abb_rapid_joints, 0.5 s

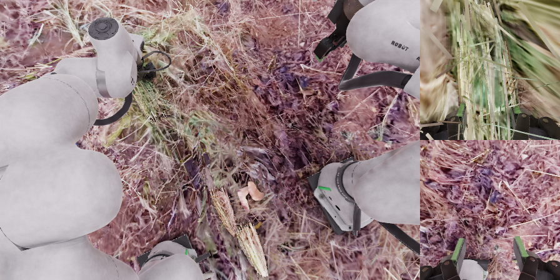R joints 5 -33 -11 -153 -7 120 -8, 361 -353 263, 0 -1 -100, 18 -98 1, 71. L joints 8 30 -22 -117 18 144 -32, 578 168 48, 0 0 -100, 14 -99 0, 57. Camera 143 103 933, 18 -8 -98, -41 -91 0
T_ROB_R: MoveAbsJ [5.5,-32.7,-11.0,-152.5,-7.3,120.3,-8.5], vmax, fine, tool0;
T_ROB_R: g_MoveTo 71.3;
T_ROB_L: MoveAbsJ [7.9,30.0,-21.6,-116.9,17.9,143.7,-31.7], vmax, fine, tool0;
T_ROB_L: g_MoveTo 57.3;

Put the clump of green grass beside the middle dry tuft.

T_ROB_R: MoveAbsJ [5.4,-32.7,-10.7,-152.5,-7.3,120.3,-8.5], vmax, fine, tool0;
T_ROB_R: g_MoveTo 70.5;
T_ROB_L: MoveAbsJ [8.0,25.1,-22.7,-118.1,16.2,140.2,-33.4], vmax, fine, tool0;
T_ROB_L: g_MoveTo 35.7;
